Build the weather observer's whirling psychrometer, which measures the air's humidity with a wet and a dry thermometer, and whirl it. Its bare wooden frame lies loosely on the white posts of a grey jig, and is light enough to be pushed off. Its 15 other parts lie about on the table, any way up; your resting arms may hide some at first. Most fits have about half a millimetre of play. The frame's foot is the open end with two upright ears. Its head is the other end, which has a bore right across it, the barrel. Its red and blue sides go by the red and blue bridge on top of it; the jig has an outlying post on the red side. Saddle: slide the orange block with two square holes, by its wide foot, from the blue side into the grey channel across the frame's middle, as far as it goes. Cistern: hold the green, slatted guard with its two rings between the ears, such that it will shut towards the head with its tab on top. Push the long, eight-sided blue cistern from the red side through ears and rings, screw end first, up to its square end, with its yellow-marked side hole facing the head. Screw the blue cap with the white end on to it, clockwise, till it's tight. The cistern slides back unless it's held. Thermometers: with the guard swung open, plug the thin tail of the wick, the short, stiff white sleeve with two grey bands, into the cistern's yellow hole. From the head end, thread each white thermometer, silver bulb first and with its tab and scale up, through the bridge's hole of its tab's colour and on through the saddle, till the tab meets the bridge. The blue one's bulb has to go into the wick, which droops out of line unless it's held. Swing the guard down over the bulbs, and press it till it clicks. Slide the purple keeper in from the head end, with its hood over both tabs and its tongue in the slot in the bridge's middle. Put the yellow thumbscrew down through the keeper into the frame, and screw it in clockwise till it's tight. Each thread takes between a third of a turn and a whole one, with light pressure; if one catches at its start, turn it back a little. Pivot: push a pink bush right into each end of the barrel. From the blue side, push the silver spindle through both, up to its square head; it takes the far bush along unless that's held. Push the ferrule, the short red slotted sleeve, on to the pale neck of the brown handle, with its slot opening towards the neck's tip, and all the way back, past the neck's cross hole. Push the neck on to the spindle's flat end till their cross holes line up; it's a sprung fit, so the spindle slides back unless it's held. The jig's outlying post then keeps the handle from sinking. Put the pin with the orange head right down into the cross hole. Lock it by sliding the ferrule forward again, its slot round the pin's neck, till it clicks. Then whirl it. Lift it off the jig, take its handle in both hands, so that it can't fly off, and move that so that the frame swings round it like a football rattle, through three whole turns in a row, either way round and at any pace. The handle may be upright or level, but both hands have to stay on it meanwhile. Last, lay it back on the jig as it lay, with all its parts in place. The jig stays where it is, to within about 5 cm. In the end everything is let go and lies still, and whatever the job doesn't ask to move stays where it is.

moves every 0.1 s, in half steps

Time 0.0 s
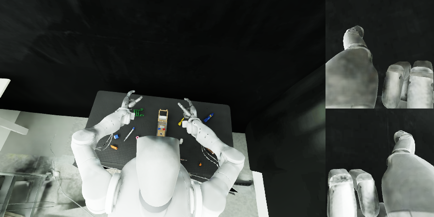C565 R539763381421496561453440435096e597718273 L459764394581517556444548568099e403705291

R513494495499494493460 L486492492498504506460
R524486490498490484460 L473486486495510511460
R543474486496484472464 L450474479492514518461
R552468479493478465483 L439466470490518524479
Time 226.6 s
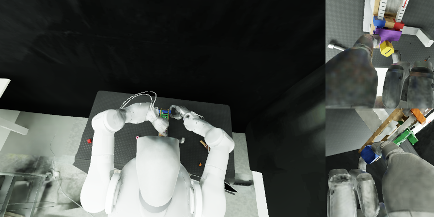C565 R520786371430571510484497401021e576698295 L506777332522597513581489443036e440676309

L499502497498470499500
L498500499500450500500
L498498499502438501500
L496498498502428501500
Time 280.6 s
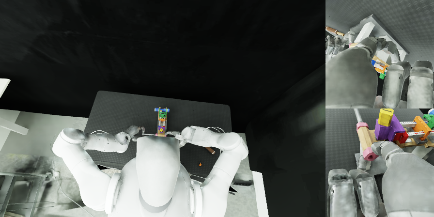C565 R511789325405516526503421561019e591694288 L471790328550586500497501600014e394690288

L513500499
L515500500
L516500498501502498490e501512498
L513500499e500512496
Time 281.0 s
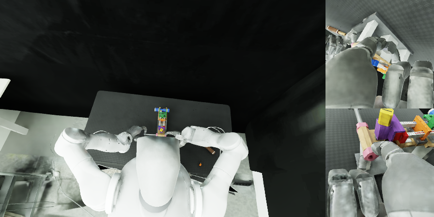C565 R511789325405516526503421561019e591694288 L474790328551586500498501600014e395692289

L505502498
hold
hold
hold
L506500500
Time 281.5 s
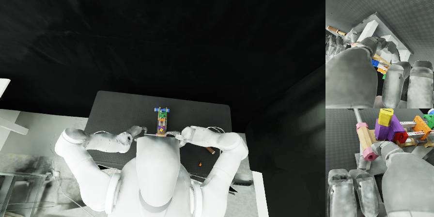C565 R511789325405516526503421561019e591694288 L475790328551586500498501600014e395692289

L511500500
L513500499
L513500499
L515500500
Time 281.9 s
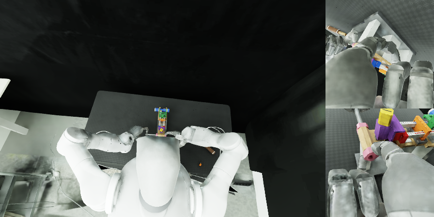C565 R511789325405516526503421561019e591694288 L477790328551586500498501600014e397693290

L516500498
L514500497
L513500499501500498490
L515500500e501512498
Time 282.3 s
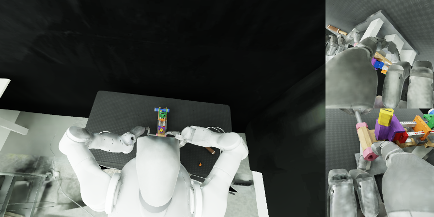C565 R511789325405516526503421561019e591694288 L481790328552586500498501600014e398694291

L515500500e501512498
L507500499
hold
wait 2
L504500500
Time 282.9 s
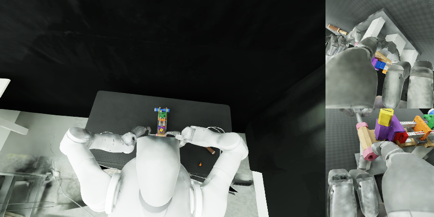C565 R511789325405516526503421561019e591694288 L482790328552586500498501600014e398695291

L509500499
L512500498
L512500498
L513500499
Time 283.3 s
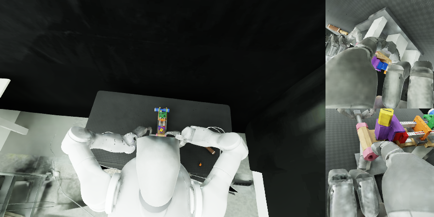C565 R511789325405516526503421561019e591694288 L484790327552586500498501600014e400696292

L513500499
L512500498
L512500498
L513500499
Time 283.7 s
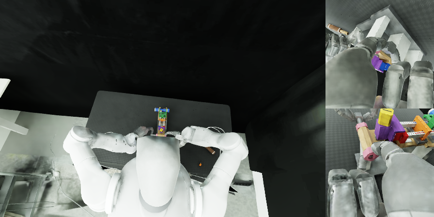C565 R511789325405516526503421561019e591694288 L487790327552586500498501600014e401696293

L513500499
L507500499
hold
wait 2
L504500500
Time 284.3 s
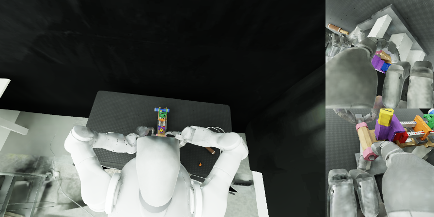C565 R511789325405516526503421561019e591694288 L488790327552586500498501600014e402697293

L511500500
L513500499
L512500498
L512500498
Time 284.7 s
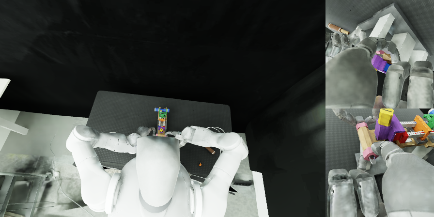C565 R511789325405516526503421561019e591694288 L491790327552586500498501600014e404697294

L512500498502500501490
L512500498
L511500500
L506500500
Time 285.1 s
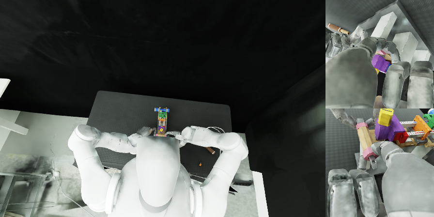C565 R511789325405517526503421561019e591694288 L492790327551586501498500600014e405698295

hold
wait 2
L505500498
L509500499
L507498499
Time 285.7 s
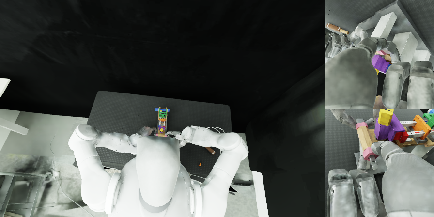C565 R512789326405517527503421561019e591694288 L493790327551586501497500600014e406698295

L505498498
L505498498
L505498498
L503498497
L503498497
L505498498
L505498498
L503498497
L503498497
L505498498
L505498498
L503498497
L503498497
L505498498
R498498499500500500514 L503498499500500500514
R500500500500500500506 L501498498500500500506
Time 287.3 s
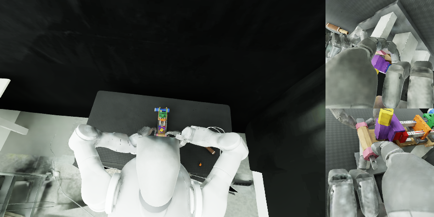C565 R512789326405517527503421561019e591694288 L493790327551586502497500600014e406698295

R499498497500500500524 L499500497500500500522
R502496496500500500519 L496500498500500500518
R503496497500500500510 L494500500500500500510
R503496499e492486508 L494500500
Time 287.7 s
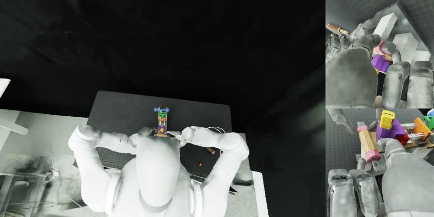C565 R511788325405516526503421561040e591693287 L493790327551586501497500600034e405698295

Re490488509
hold
hold
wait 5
R508482482 L489480500
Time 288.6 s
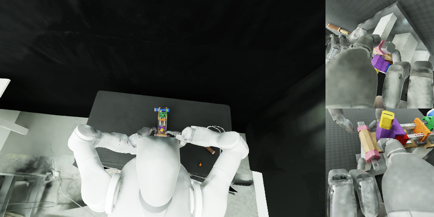C565 R512787324405516526503421561040e591691288 L492789327551586501497500600034e404697294

R515464465 L477462499
R521456461 L445470503499490502500
R522454459 L418484504497482503500
R514474478 L397502507493474506500
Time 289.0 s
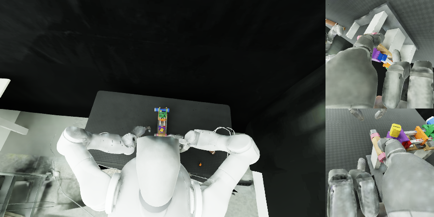C565 R515779316405516526503421561040e597684283 L479784327550587504488502599034e395691289

R503492497 L386514508493468506500
R500500500e490490509 L381518508493464506500
Re487488510 L380520506492464508500
L381520504492466508500
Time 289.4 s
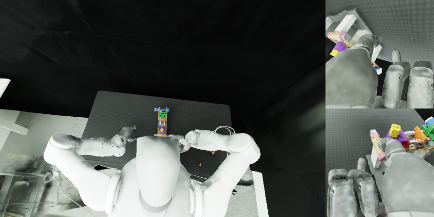C565 R515778316405516526503421561040e597682283 L454788328543589511464506593034e386688279

L381520504492466508500
L382520507493466506500
L382520507493466506500
L383520505492466508500
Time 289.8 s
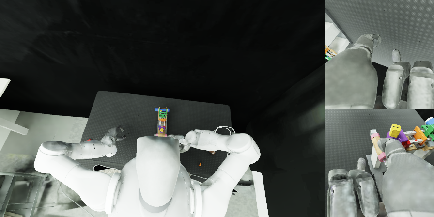C565 R515779316405516526503421561040e597682283 L429792330536592517441508581034e381686271

L383518505492466508500
L383520505493468506500
Re490490509 L383520505493468506500e495490491
Re488490508 L384520503492466508500e498492499
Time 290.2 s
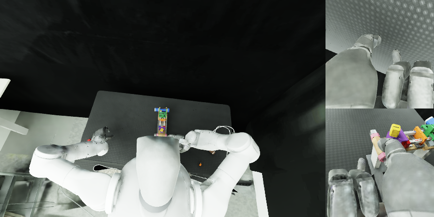C565 R515778316405516526503421561040e596681284 L404796331526595519423509563034e379685267

L385514510495466507500
L385518506493468506500
L386520504493468506500
L408516502495472507500
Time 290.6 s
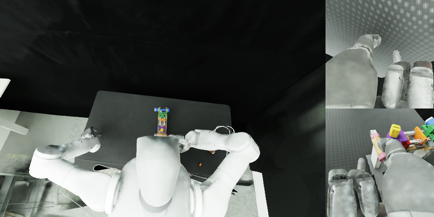C565 R515779316405516526503421561040e595681284 L380800332517596521410507542034e379686267

L432512502496480505500
L465508500497490501500
Re493494506 L492504499e504496510
Re493494506 Le504496510
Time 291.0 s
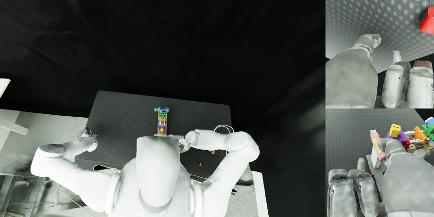C565 R516779316405516526503421561040e595680285 L373802332514597520407506536034e379686268

L502498505
hold
hold
hold
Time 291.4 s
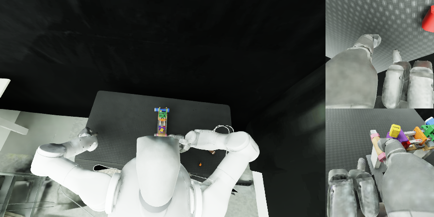C565 R515778316405516526503421561040e595680285 L373801332515597520407506536034e380686268

hold
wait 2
L495494491495488502500
L489490485490476502500
L483484473488462503500
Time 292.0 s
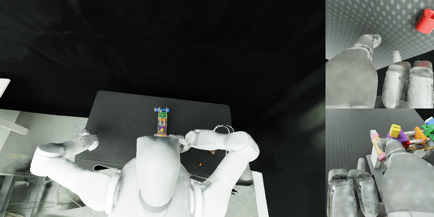C565 R515778316405516526503421561040e594680285 L371800330510598517403506523034e381684270

L479480463483450504500
L478476460481440505500
L475464472482438507500e577436606
L477468473483446508500e572454582
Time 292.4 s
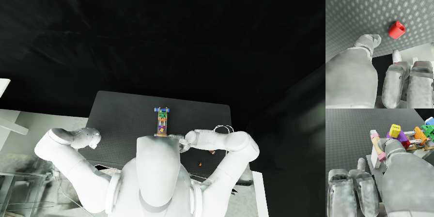C565 R515778316405516526503421561040e594680285 L366796320503600505402504479034e389675284

L481474479487456505500
L491488490493478501500
Le514496513
hold
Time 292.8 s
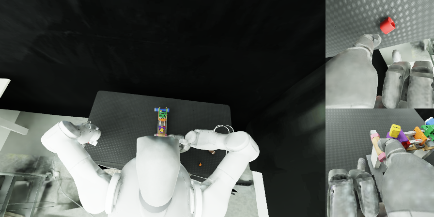C565 R515778316405516526503421561040e594680285 L365794317501600500407501465034e396672290

hold
hold
hold
L503524499
L505546498
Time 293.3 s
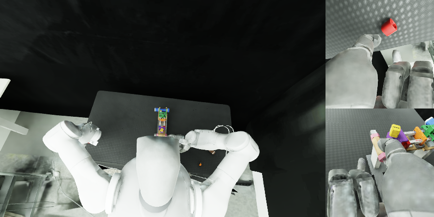C565 R515778316405516526503421561040e594680285 L365797318501600501406501465034e397674291

L503552493
L502548494e530544526
L502538496e534534527
L504530502
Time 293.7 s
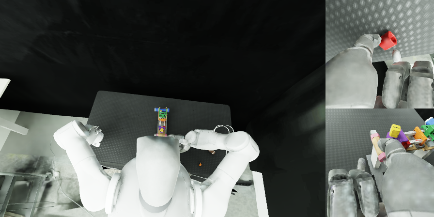C565 R515778316405516526503421561040e594680285 L365806317501600501406501465034e401682295

L501522498
L501516498
L501514498e527514518
L501512498e531512520
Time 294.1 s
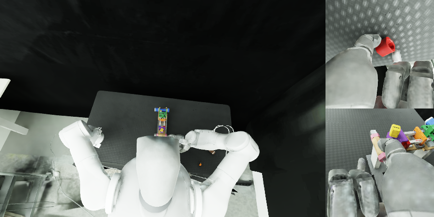C565 R515778316405516526503421561040e594680285 L365809317501600500407501464034e404685297

L503506503
hold
hold
hold
L499502502499500502492
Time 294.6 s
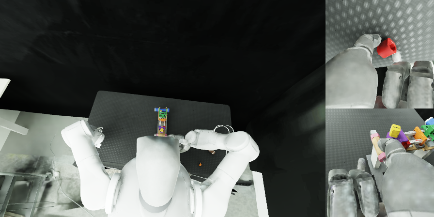C565 R515778316405516526503421561040e594680285 L365810317501600500406501465033e406686298

L497502503501500503492
L497502501500500500493
Le518502510
L498500499500500500476e518502510
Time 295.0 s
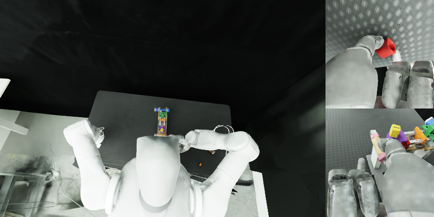C565 R515778316405516526503421561040e594680285 L365810317500600500406500465023e407687299

L500500504502500501477
L499500502500500500482
L498500499500500500482
L500500500500500500482
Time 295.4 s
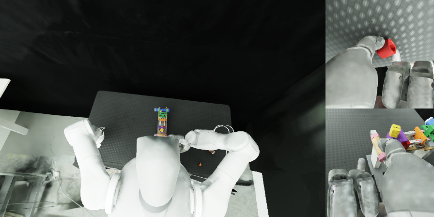C565 R515778316405516526503421561040e594680285 L365810317500600501406500465021e408687299

hold
hold
hold
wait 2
R509480499503496497496
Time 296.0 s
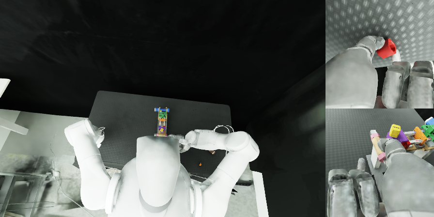C565 R516778316405517526503420560040e595678284 L365810317500600501406500465021e408687299

R518460499508492492500
R535442500513486484500
R548430499518480477500
R565432501526474470500
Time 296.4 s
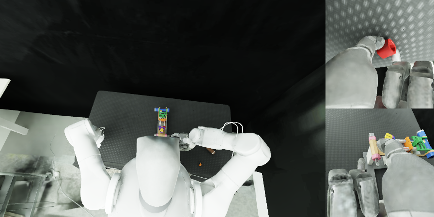C565 R524766315405527516484415550038e597664278 L365810317500600501406500465021e408687299

R574438499530470465500e486396457
R580452497532468461500e471400460
R581462497532466459500
R583476498532466461500
